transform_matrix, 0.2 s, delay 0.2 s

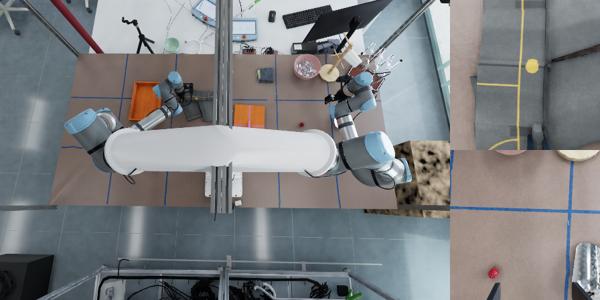R 465 -706 227, 2 9 -100, 5 -99 -9, 87. L 585 309 28, 0 0 -100, -100 -6 0, 12. Camera -175 -30 1576, 23 1 -97, 1 -100 -1
right matrix: 0.999 0.046 0.024 0.465 0.043 -0.995 0.095 -0.706 0.029 -0.094 -0.995 0.227; gripper: 0.087
left matrix: 0.059 -0.998 0.003 0.585 -0.998 -0.059 -0.001 0.309 0.002 -0.003 -1.000 0.028; gripper: 0.012

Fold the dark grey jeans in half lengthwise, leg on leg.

left matrix: 0.218 -0.976 0.003 0.586 -0.976 -0.218 0.000 0.309 0.000 -0.003 -1.000 0.092; gripper: 0.000
